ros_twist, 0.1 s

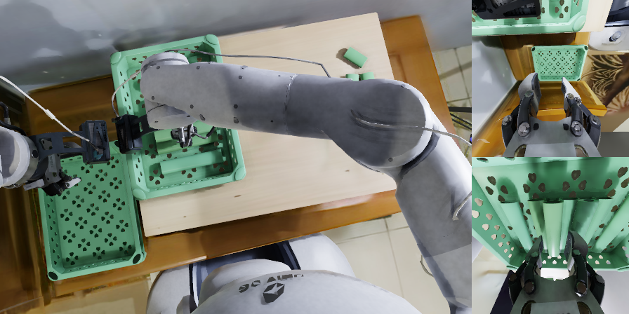R 414 90 277, 0 3 -100, 100 0 0, 42. L 361 295 367, 0 -21 -98, -100 1 0, 40. Camera 201 27 1153, 15 -3 -99, -20 -98 0

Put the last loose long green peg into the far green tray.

right_twist: {linear: {x: 0.000, y: 0.000, z: 0.000}, angular: {x: 0.00, y: 0.00, z: 0.00}}
right_gripper: {position: 0.042}
left_twist: {linear: {x: 0.000, y: 0.000, z: 0.000}, angular: {x: 0.00, y: 0.00, z: 0.00}}
left_gripper: {position: 0.040}
